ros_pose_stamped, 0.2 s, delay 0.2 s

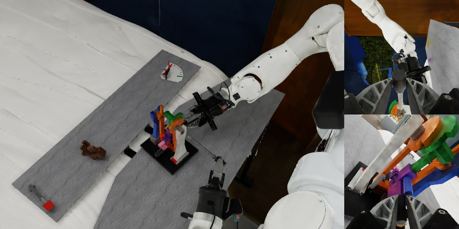R 422 -72 228, 46 83 -30, 71 -15 69, 14. L 236 34 305, 33 -94 6, 0 -7 -100, 18. Camera 108 450 1038, 36 -52 -78, -82 -57 0
right_pose: {position: {x: 0.4220, y: -0.0717, z: 0.2282}, orientation: {x: -0.477, y: -0.650, z: -0.588, w: 0.074}}
right_gripper: {position: 0.0139}
left_pose: {position: {x: 0.2359, y: 0.0336, z: 0.3047}, orientation: {x: -0.124, y: 0.674, z: -0.719, w: 0.114}}
left_gripper: {position: 0.0178}

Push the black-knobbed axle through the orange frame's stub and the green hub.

right_pose: {position: {x: 0.4238, y: -0.0633, z: 0.2219}, orientation: {x: -0.477, y: -0.649, z: -0.587, w: 0.074}}
right_gripper: {position: 0.0000}
left_pose: {position: {x: 0.2360, y: 0.0337, z: 0.3046}, orientation: {x: -0.124, y: 0.674, z: -0.719, w: 0.115}}
left_gripper: {position: 0.0000}
